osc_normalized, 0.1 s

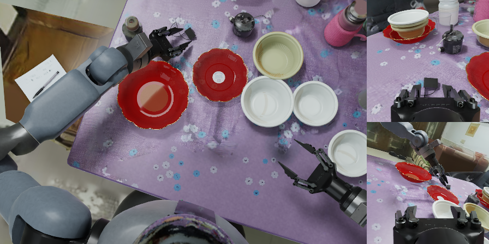R 318 -193 130, 40 85 -34, 89 -27 37, 68. L 578 168 26, 68 -46 -57, -62 -78 -11, 43. Camera 119 24 1186, 18 6 -98, 31 -95 0

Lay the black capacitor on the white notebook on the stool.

[0.000, 0.000, 0.000, 0.000, 0.000, 0.000, -0.30, 0.016, -0.008, -0.013, 0.000, 0.000, 0.000, 0.15]
